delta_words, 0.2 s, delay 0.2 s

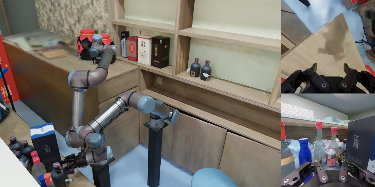R -485 970 930, -96 21 -20, -21 -1 98, 59. L -401 666 1953, -13 87 47, -98 -2 -22, 88. Camera 1119, 0 46 89, 100 0 0

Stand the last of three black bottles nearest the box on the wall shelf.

R left 13 down 3 near 2 tipaway 0 close 43 L right 0
